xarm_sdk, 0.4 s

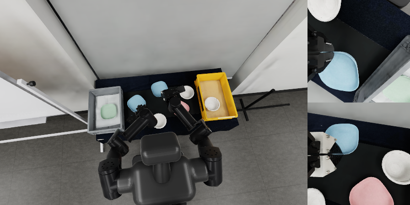R 613 -106 104, 36 9 -93, -90 -22 -37, 2. L 499 90 131, 38 5 -93, 77 54 34, 2. Camera 45 17 1477, 35 -2 -94, -11 -99 -2
right.set_servo_cartesian([612.8, -105.7, 104.3, -158.1, 0.3, -76.3])
right.set_gripper_position(18)
left.set_servo_cartesian([498.6, 90.5, 130.8, 159.7, 9.5, 121.3])
left.set_gripper_position(18)

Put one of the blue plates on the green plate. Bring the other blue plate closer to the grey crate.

right.set_servo_cartesian([612.9, -105.8, 104.4, -158.1, 0.3, -76.2])
right.set_gripper_position(0)
left.set_servo_cartesian([498.0, 89.3, 130.3, 159.8, 9.7, 121.3])
left.set_gripper_position(0)
